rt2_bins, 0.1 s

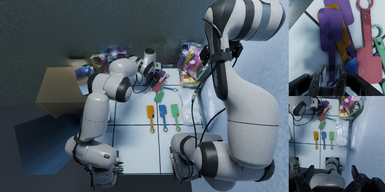R 271 -321 614, 0 0 -100, 0 -100 0, 90. L 605 -76 12, -1 0 -100, -76 -65 1, 36. Camera -171 4 1183, 48 -2 -88, -7 -100 -1

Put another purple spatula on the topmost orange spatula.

0 128 128 128 128 128 128 0 129 127 127 128 128 128 163
